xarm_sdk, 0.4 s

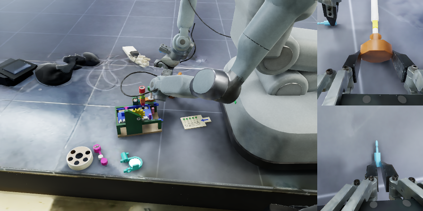R 343 -313 15, 37 -6 -93, -24 -97 -3, 9. L 280 -208 28, -20 -70 -69, -96 28 -1, 48. Camera 368 863 873, -1 -76 -65, -100 2 0
right.set_servo_cartesian([343.1, -313.4, 14.7, -178.3, -21.9, -14.6])
right.set_gripper_position(76)
left.set_servo_cartesian([280.1, -208.1, 27.9, -179.4, -46.7, -106.7])
left.set_gripper_position(399)

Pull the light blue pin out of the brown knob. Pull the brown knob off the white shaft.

right.set_servo_cartesian([343.8, -314.0, 12.7, -178.2, -22.0, -14.5])
right.set_gripper_position(0)
left.set_servo_cartesian([280.2, -208.1, 28.0, -179.5, -46.6, -106.7])
left.set_gripper_position(24)
